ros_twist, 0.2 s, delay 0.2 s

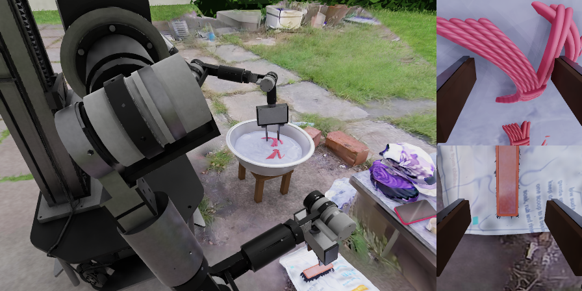R 539 -415 175, 26 0 -96, 0 -100 0, 49. L 709 134 262, 7 -15 -99, 91 -41 12, 48. Base. Camera 57 -758 950, 31 76 -56, 93 -38 0

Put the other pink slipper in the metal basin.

right_twist: {linear: {x: 0.000, y: 0.000, z: 0.000}, angular: {x: 0.00, y: 0.00, z: 0.00}}
right_gripper: {position: 0.049}
left_twist: {linear: {x: -0.014, y: 0.006, z: 0.087}, angular: {x: 0.01, y: 0.01, z: -0.02}}
left_gripper: {position: 0.048}
cmd_vel: {linear: {x: 0.000, y: 0.000}, angular: {z: 0.00}}
